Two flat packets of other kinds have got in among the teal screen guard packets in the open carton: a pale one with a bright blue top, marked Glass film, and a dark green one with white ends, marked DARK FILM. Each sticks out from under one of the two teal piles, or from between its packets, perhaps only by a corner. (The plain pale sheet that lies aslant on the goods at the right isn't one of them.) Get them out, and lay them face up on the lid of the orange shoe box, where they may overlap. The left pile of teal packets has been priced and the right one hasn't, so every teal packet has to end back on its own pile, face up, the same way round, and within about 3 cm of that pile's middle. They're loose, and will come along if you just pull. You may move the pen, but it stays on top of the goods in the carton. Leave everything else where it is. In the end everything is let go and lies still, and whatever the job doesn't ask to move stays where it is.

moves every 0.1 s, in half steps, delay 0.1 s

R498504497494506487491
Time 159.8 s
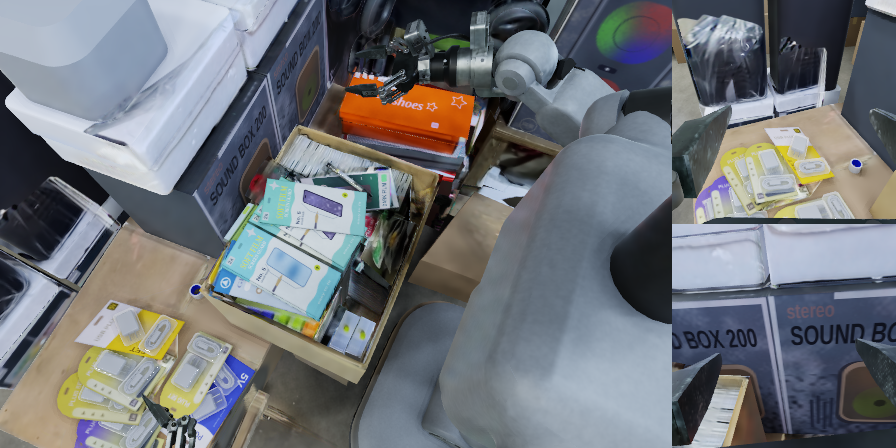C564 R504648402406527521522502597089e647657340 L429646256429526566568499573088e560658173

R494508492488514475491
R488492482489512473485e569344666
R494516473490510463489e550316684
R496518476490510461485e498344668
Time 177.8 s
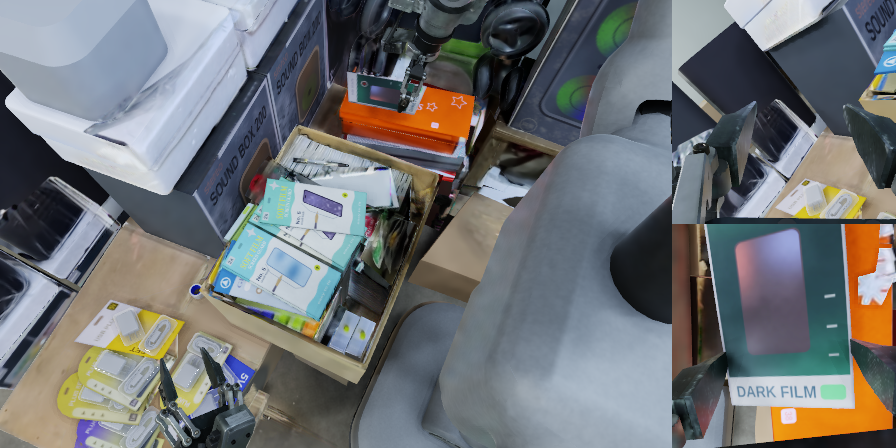C564 R536679415486599506526498597081e588528381 L447653277453505588569564534057e562652168

R515530526 L508504512497506509495
R514532527499502498490 L509504513495508513500
R516534523e486522522 L509504513496508512500
R513528520499504498490 L509504513497506509500
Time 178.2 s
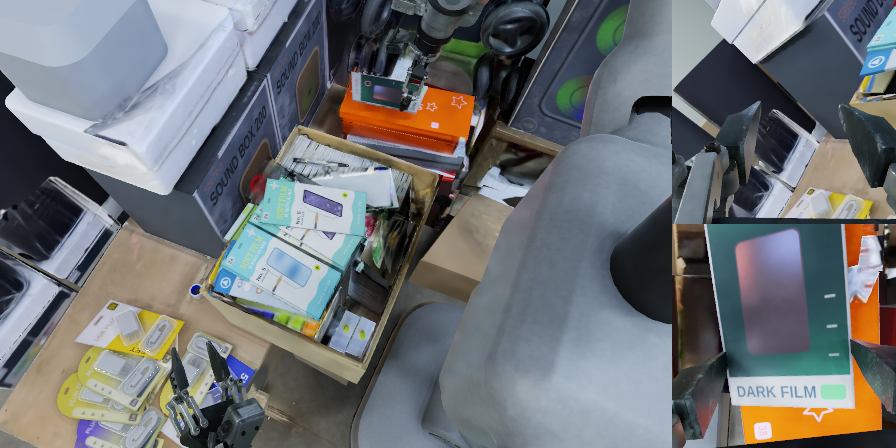C564 R538685420486599505527499596081e587532386 L449654280457504590565570528052e561653169

R513524515 L508506512497506509500
R511522512 L507502510497506509500
R507520510 L506504508497504507500
R506514508 L504500507
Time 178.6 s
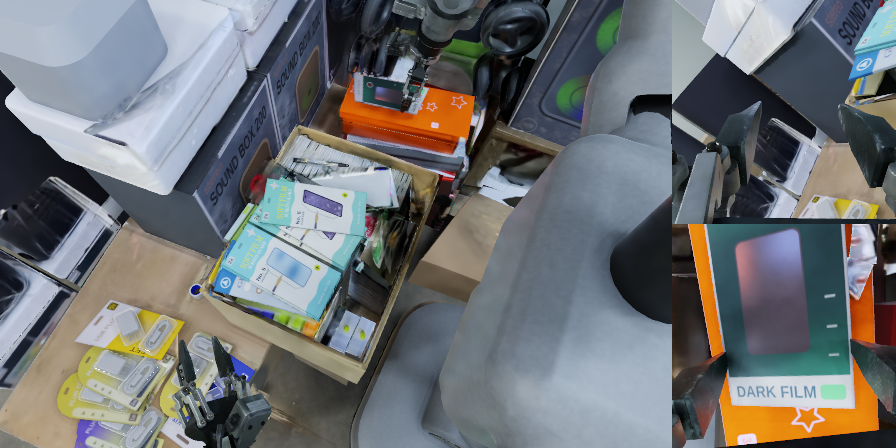C564 R540689423486599505529499596081e585535389 L451655282461503592562575523052e559654169

R503512505 L504502507499504506494
R502516503 L506502508497506509494
R503518501 L507504510497506509500
R503514501 L504502507497504507500
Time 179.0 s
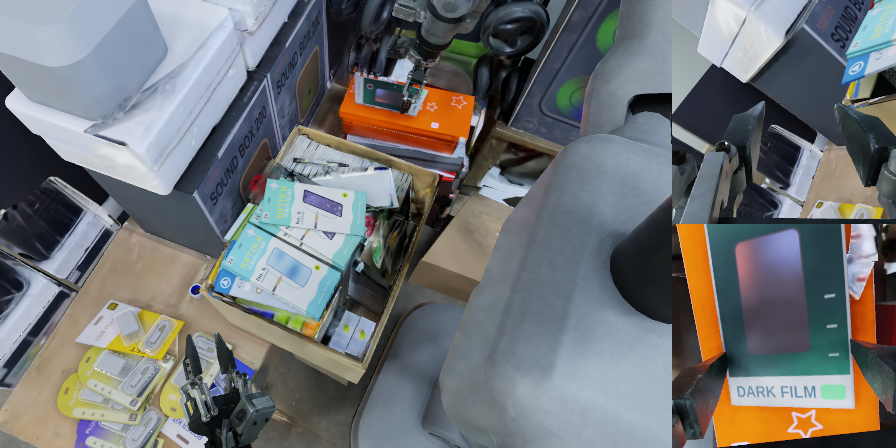C564 R540692423486599505529499596081e585537390 L452655284464503593558579520047e558654169

R503508501
R502504503
R502502503
R502502503
R503504501
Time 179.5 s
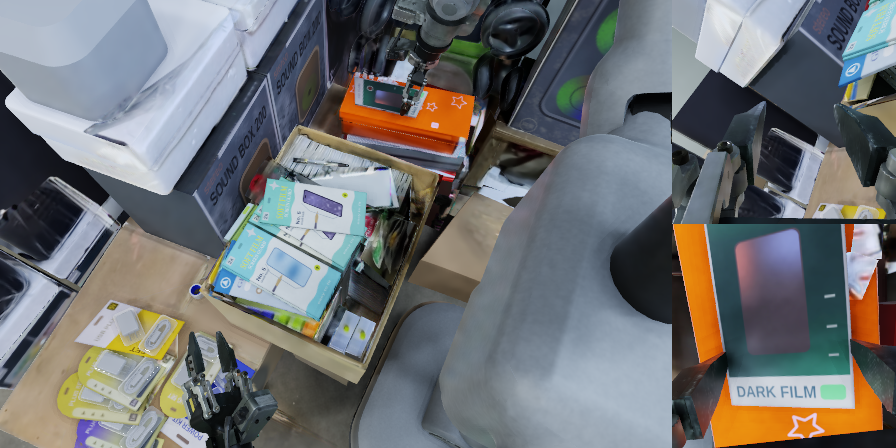C564 R540693423487599505529499596081e584538391 L453655285465503594557580519046e558654169

hold
hold
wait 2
R500504500 L506504508497506509500
R500510500 L510510515493514522500
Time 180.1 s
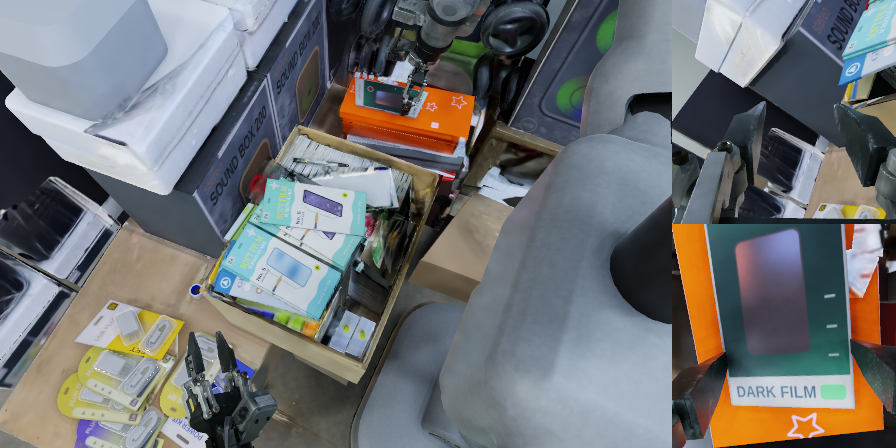C564 R540693423487599505529499596081e584538391 L453656285466503594556581517046e557655169

R500508500500500500514 L510512515491516526492
R500506500498500501508 L506514513490514524492
R500500500498500501506 L507510514492514524491e463492484
R503494501 L510510515492516524495e458486478
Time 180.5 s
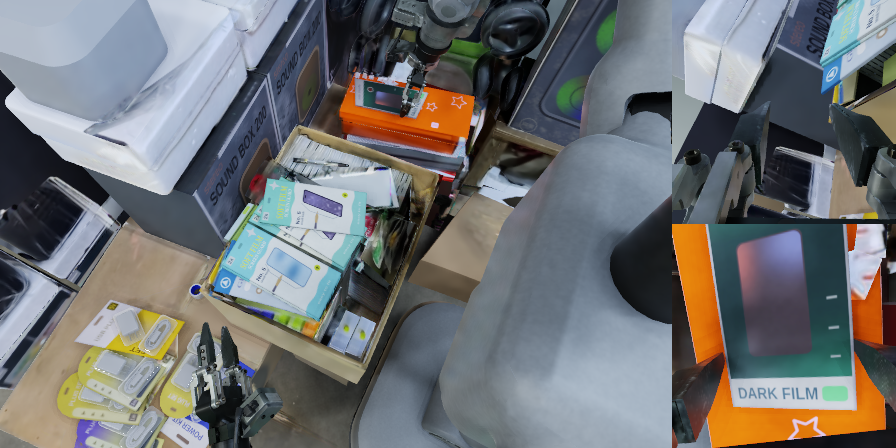C564 R540694423486599505529500596087e585538392 L455658288476504597541591506039e552656170

R503466501 L513516515490516524493
R502438499 L510512515490514524495
R493430493503492501492 L509510513491514523493e432444447
R492440488503484501492 L511512512492514517495e438446455
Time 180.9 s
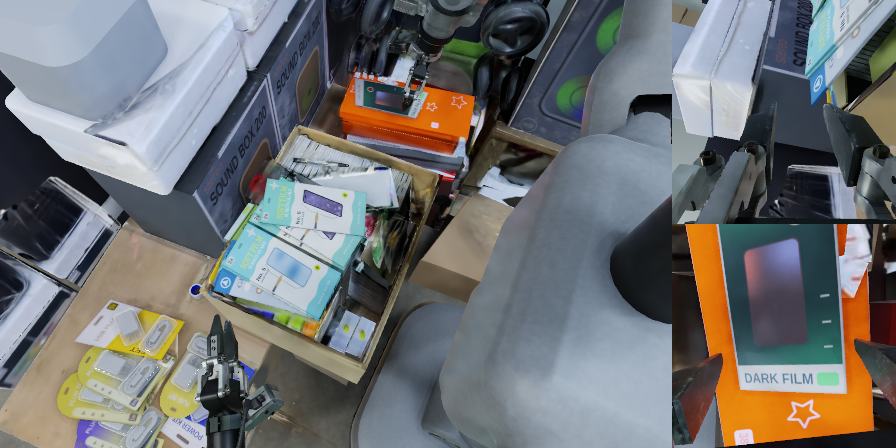C564 R540687423486599504527500596087e586534388 L457660291485507599523597496031e543652165

R494452487500484500494 L510514510493510512500
R495460489500488500488 L506508508495506511500
R496468491502490499489 L503504505498506508500e467468479
R499474491500490500493 L502502503497504507500e460456474
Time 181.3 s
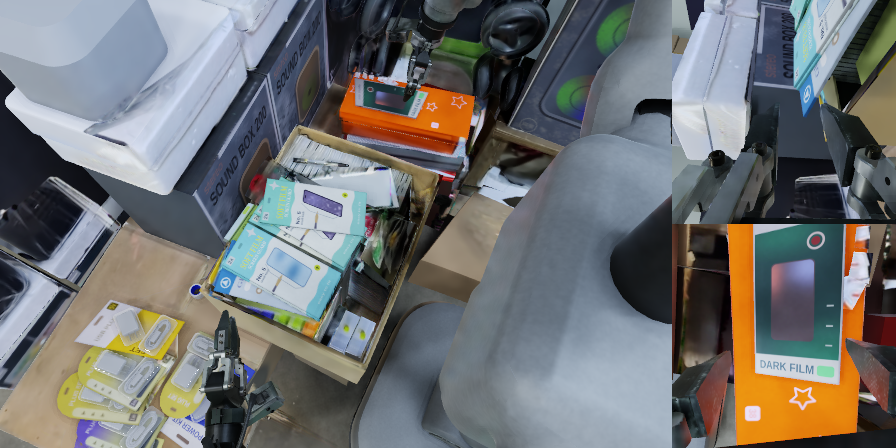C564 R538678420486599503517499599075e587528382 L459662293491510599513599491028e535646160

R499480491500492500500 L504508502496502505500
R499482496500496500500 L507504503499504503500
R498484494500494500500 L505502504499504503500e469462483
R499484496 L499502503e460448476
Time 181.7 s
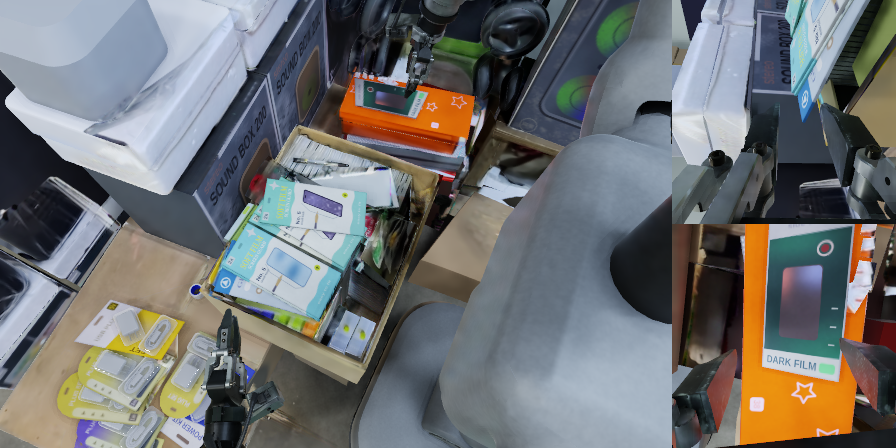C564 R538674419486599502512500599071e588526379 L459662293494511599509599490028e529641157

R498484494500496500500e492486481 L506508501497502502500
R501488494500496500500e490488485 L506508501
R503494498 Le479472490
R505500497 Le479472490
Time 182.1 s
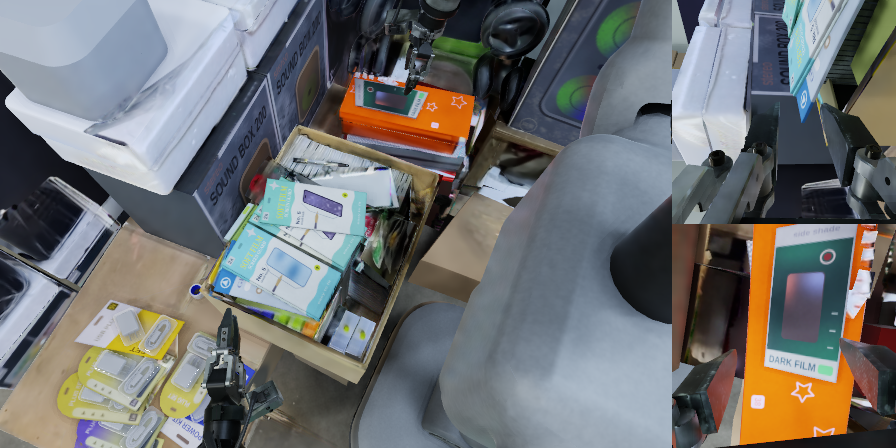C564 R537671418485599502509499600071e587524376 L459663294494512599507599489028e525635154

L504504499
hold
hold
hold
